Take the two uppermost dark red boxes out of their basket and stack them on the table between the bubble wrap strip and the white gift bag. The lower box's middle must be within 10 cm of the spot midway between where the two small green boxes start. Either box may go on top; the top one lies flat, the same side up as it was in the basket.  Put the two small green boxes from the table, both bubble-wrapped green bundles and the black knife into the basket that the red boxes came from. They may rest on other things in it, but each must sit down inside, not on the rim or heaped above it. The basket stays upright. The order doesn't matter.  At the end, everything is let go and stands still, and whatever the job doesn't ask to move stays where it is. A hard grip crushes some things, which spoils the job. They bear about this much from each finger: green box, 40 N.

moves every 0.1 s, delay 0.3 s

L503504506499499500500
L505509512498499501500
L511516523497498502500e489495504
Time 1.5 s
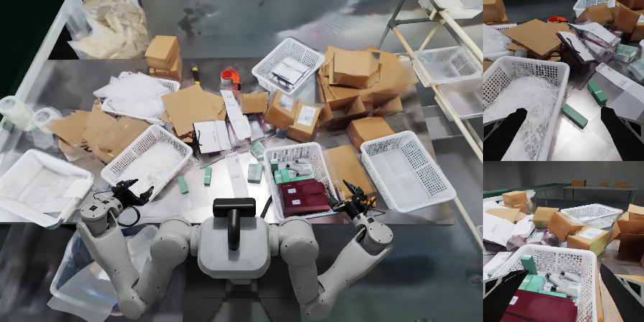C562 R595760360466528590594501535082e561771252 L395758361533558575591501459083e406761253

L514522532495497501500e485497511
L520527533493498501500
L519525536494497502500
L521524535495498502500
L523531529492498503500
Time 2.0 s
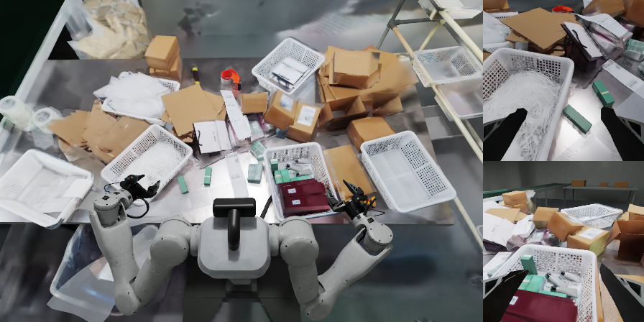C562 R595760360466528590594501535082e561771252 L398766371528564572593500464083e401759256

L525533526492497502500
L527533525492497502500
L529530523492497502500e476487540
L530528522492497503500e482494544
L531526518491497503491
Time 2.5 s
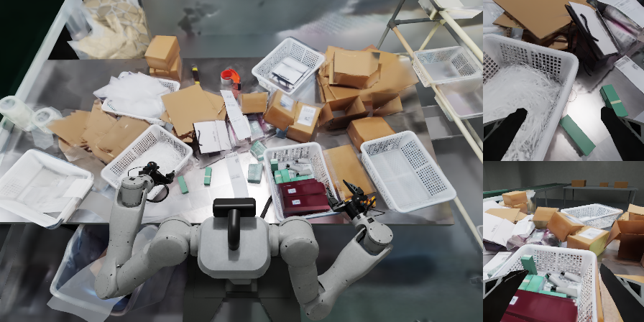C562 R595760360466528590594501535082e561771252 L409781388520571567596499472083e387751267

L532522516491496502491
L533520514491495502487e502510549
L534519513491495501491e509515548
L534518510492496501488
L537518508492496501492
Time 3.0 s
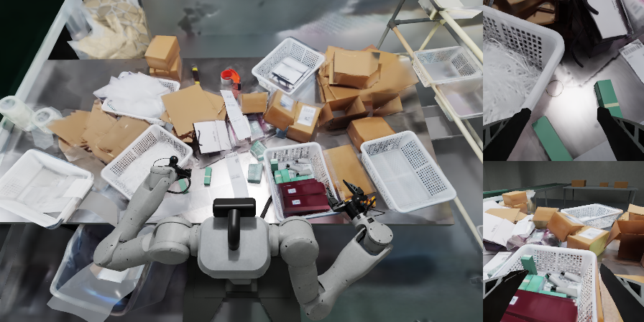C562 R595760360466528590594501535082e561771252 L425797396511583554598499482073e382752289

L540519504492495500489
L540519502492495500492e519509538
L531515500494497500492e510499531
L519508503496499501500
L510503502
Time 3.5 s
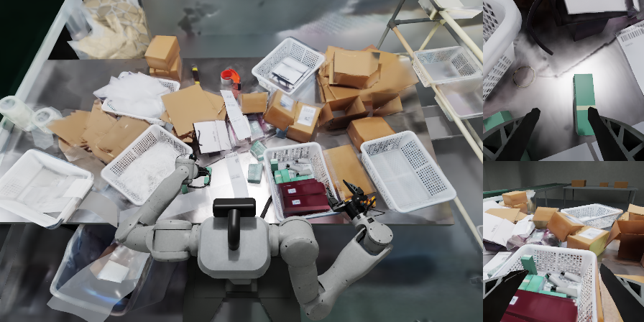C562 R595760360466528590594501535082e561771252 L442809397503592539600500493054e391762309

L504500501e500497505
Le497496502
hold
hold
hold
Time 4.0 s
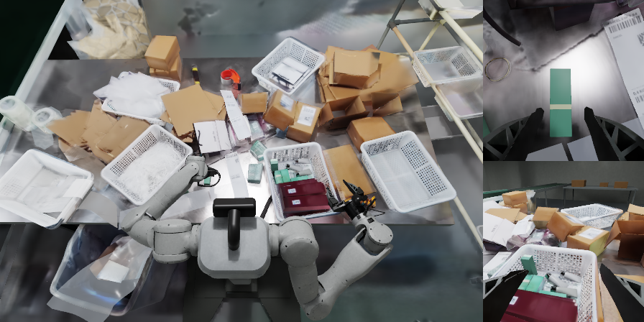C562 R595760360466528590594501535082e561771252 L449813397502594534600500495048e394762317

L500506502
L500512504
L501525506e499497505
L501535509e500497507
L496530510
L499523508
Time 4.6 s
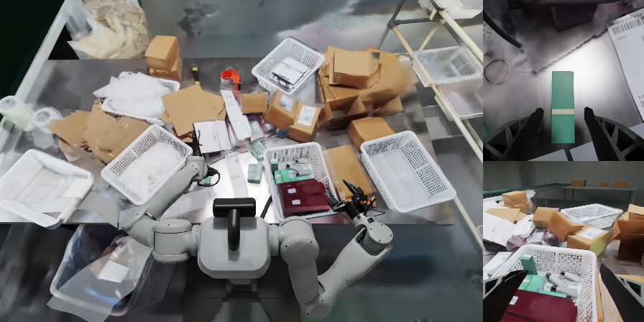C562 R595760360466528590594501535082e561771252 L449816398503594534600499495048e395762317

L502515505
L502509503e498494507
L501504502500501500471e495491507
L497500502501501501471
L498500501501500501484
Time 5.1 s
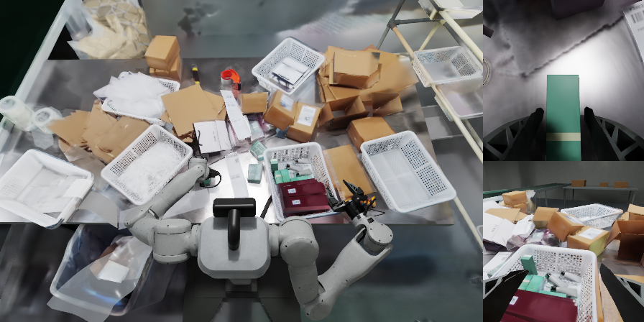C562 R595760360466528590594501535082e561771252 L449829402502594534600499495048e396762319

L500501500500500500494
L500500500500500500495
L500500500500500500495
L500492499500500500505
L500484499
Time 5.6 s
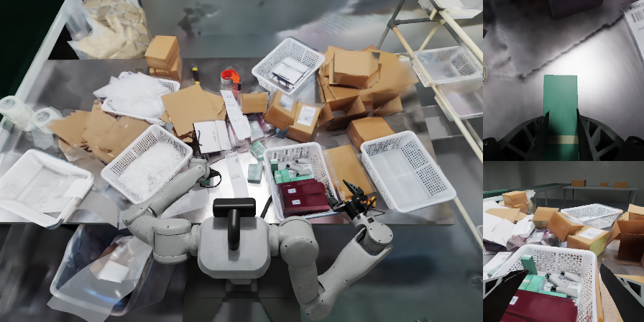C562 R595760360466528590594501535082e561771252 L449829403502594534600500494025e395760321

L513469502501505500500
L525458502501510500500
L546457503501516499500e507486529
L559462503501520499500e514485537
L565466503502523500500
L568470503502525500500
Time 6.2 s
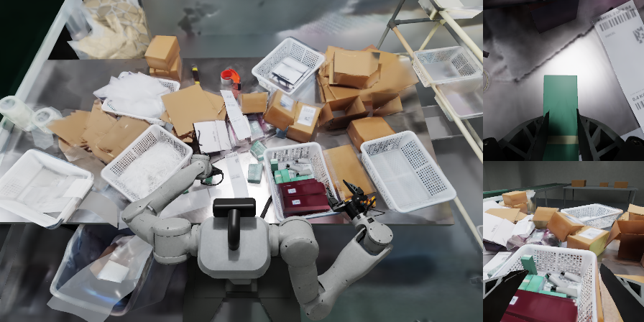C562 R595760360466528590594501535082e561771252 L456817401506594532599500484025e396758325

L570475500501526499500
L570476500501527499500e526460547
L569477501502528500500e526435553
L562474508504527502500
L553476507504523501500
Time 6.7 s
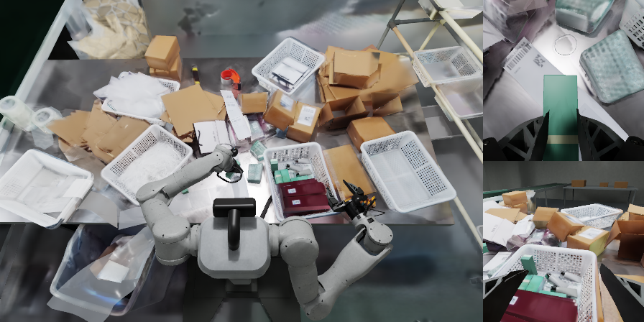C562 R595760360466528590594501535082e561771252 L491804399521594526582498443025e409751344

L546479506503520501500
L544483503502518501500e541454518
L545484504503517501500
L554486502503518501500
L563489499501519501500e565475504
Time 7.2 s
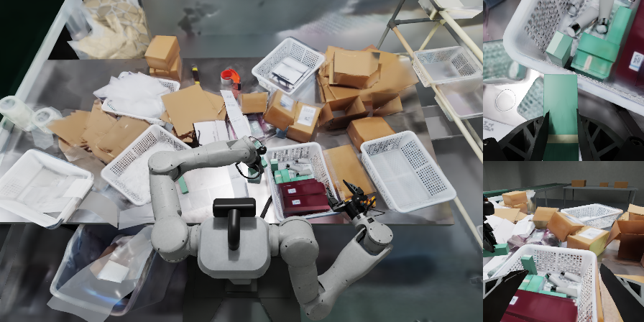C562 R595760360466528590594501535082e561771252 L521795397531594515550497413025e426723362

L559498498501517501500e565481498
L551507501502513501500
L530524500501508501500
L514535499501504500500
L503534498
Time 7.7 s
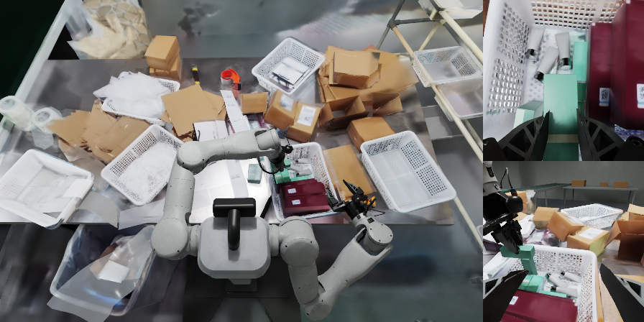C562 R595760360466528590594501535082e561771252 L548791397534594506521499402025e452712364

L501525497e509507497
L501512498e507500498
L499503501
L501499502
hold
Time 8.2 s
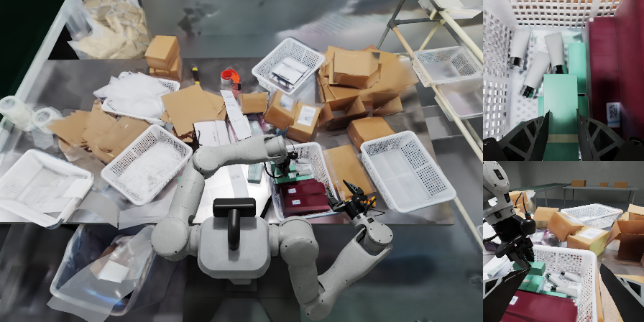C562 R595760360466528590594501535082e561771252 L554805396535594504515499401025e463716362

hold
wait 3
L502507500500502500500
L502516499
L501526498500502501500
L501530497
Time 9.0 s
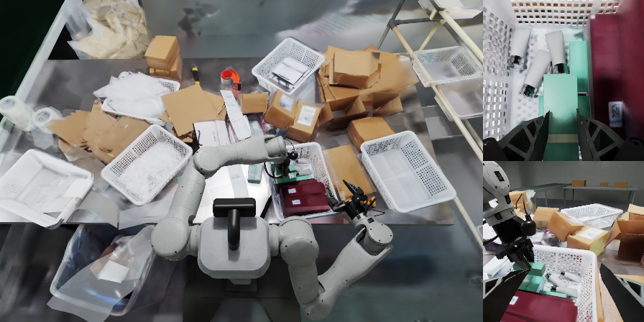C562 R595760360466528590594501535082e561771252 L554805397535594505514500401025e464717362

L500523497
L500515497
L500507498500500500518
L500504498500500500518
L500502498499500500510
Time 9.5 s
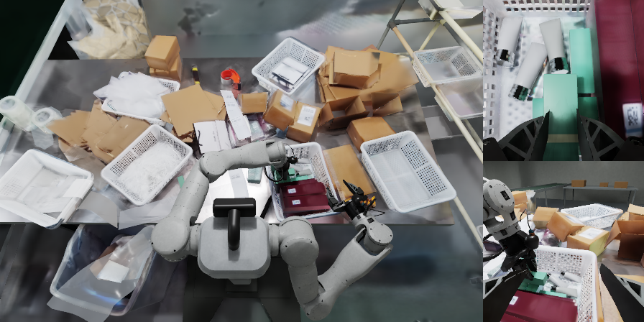C562 R595760360466528590594501535082e561771252 L555816397534594504512500401025e467722360

hold
hold
L500502499
hold
hold
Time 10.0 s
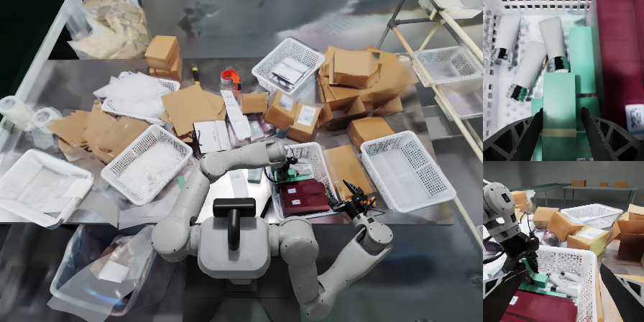C562 R595760360466528590594501535082e561771252 L555817397534594504512500401041e468723360

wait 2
L497493500
L495487499
L492478501
L490473502
L487465502
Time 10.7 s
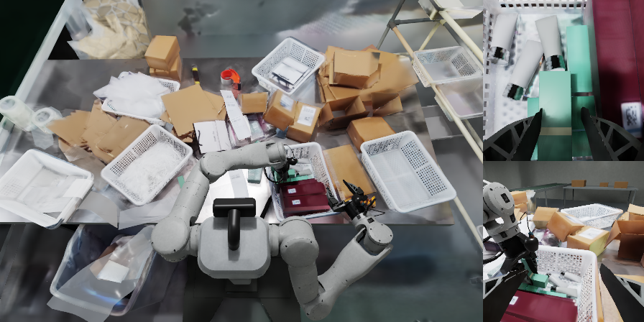C562 R595760360466528590594501535082e561771252 L554816396534594503512499401041e467722361

L484460501
L474468500501495499500
L464478498501491500500
L458487495500489500500e454485502
L459490495500489499500e457485499
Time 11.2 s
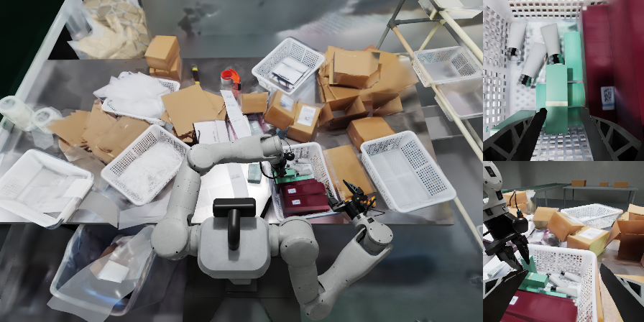C562 R595760360466528590594501535082e561771252 L548801395534594504513499401041e456713364

L454493495501487500500
L454494494500485500500
L447494491499481500500
L438494491500476500500e447487483
L432494489500473500500e444488478
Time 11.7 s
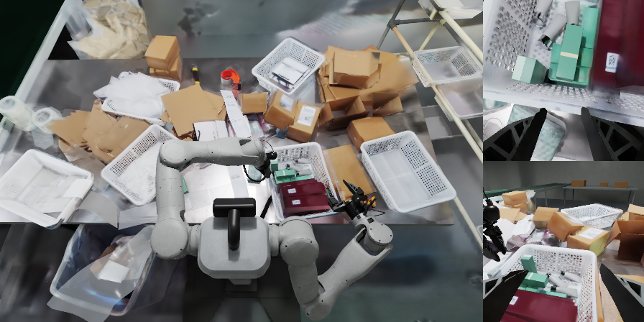C562 R595760360466528590594501535082e561771252 L527796392532594512535500406041e433707364

L429494489500471500500
L430495488500469500500
L429496488500469500500
L430495487500469500500e450511460
L430495488500468500500e453516455
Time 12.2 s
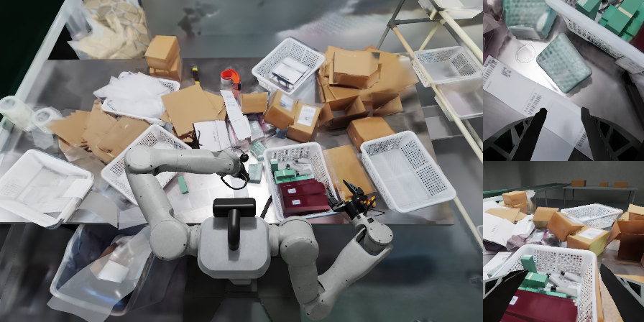C562 R595760360466528590594501535082e561771252 L494794387523594525574500433041e407704354

L433497486499469499505
L431498486499470499505
L430501488500471500500
L430505490500472500500
L434516494500475499500e481518450
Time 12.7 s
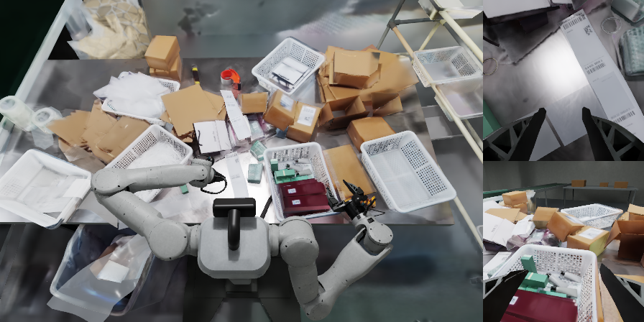C562 R595760360466528590594501535082e561771252 L455792381504594534599500490046e383709331

L436525498500476500500e487517458
L451538501498480500500
L467545506499485500500
L483536505499492500500
L494525503
